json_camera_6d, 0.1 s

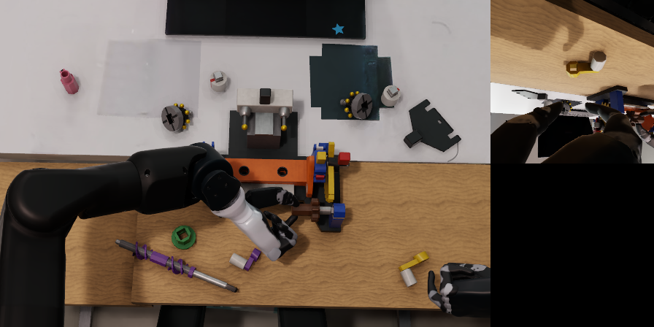R 304 164 1051, -28 -40 87, -91 39 -12, 25, tips 10 93 162, 10 142 177, -5 101 117, -19 108 113, -38 117 111. L 78 74 1087, 79 -30 53, -6 83 56, 17, tips 11 105 157, 12 150 161, 26 112 111, 34 109 111, 57 108 108. Camera 1117, 0 -35 -94
{"right": {"position": [0.304, 0.164, 1.051], "rotation": [0.292, 0.829, 0.476, -0.913, 0.390, -0.119], "gripper": 0.025, "thumb": [0.010, 0.093, 0.162], "index": [0.010, 0.142, 0.177], "middle": [-0.005, 0.101, 0.117], "ring": [-0.019, 0.108, 0.113], "little": [-0.038, 0.117, 0.111]}, "left": {"position": [0.078, 0.074, 1.087], "rotation": [0.604, 0.476, -0.639, -0.057, 0.826, 0.561], "gripper": 0.017, "thumb": [0.011, 0.105, 0.157], "index": [0.012, 0.150, 0.161], "middle": [0.026, 0.112, 0.111], "ring": [0.034, 0.109, 0.111], "little": [0.057, 0.108, 0.108]}}

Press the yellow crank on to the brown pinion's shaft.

{"right": {"position": [0.304, 0.164, 1.051], "rotation": [0.293, 0.829, 0.476, -0.913, 0.390, -0.118], "gripper": 0.030, "thumb": [0.010, 0.094, 0.161], "index": [0.010, 0.142, 0.177], "middle": [-0.005, 0.101, 0.117], "ring": [-0.019, 0.108, 0.113], "little": [-0.038, 0.117, 0.111]}, "left": {"position": [0.086, 0.075, 1.087], "rotation": [0.597, 0.473, -0.648, -0.058, 0.831, 0.553], "gripper": 0.000, "thumb": [0.011, 0.105, 0.157], "index": [0.012, 0.149, 0.160], "middle": [0.026, 0.113, 0.111], "ring": [0.034, 0.109, 0.111], "little": [0.057, 0.108, 0.108]}}
